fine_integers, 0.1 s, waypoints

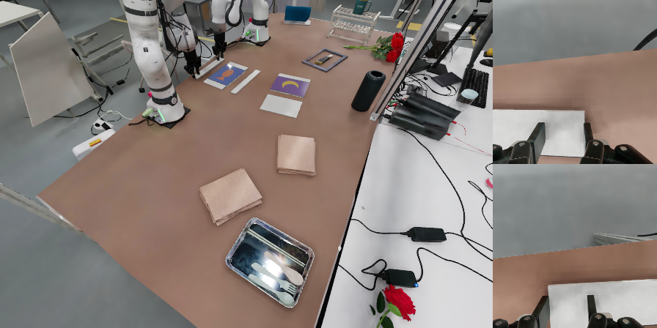R -118 -157 23, -1 9 -100, 4 100 9, 41. L -104 106 22, -4 -10 -99, 6 99 -10, 42. Camera 819 -1102 767, -30 51 -80, 87 50 -1
-11824,-15674,2255,-634,-31214,-1407,4129,-10447,10556,2203,-935,-31034,1586,4163

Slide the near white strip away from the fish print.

-12685,-14263,2655,-976,-31285,-1708,4135,-10905,10303,2640,-840,-31203,1702,4148
